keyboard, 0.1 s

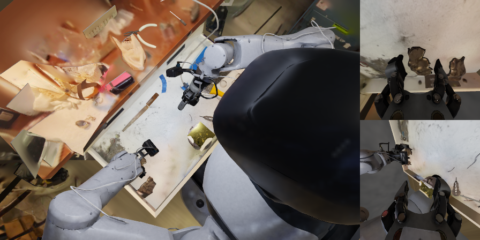R 18 889 219, -48 71 -52, 48 71 52, 67. L -186 1057 -21, 0 100 0, 66 1 -75, 73. Camera 1073, 0 98 18, 100 0 0

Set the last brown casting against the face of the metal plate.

L> d1 x40
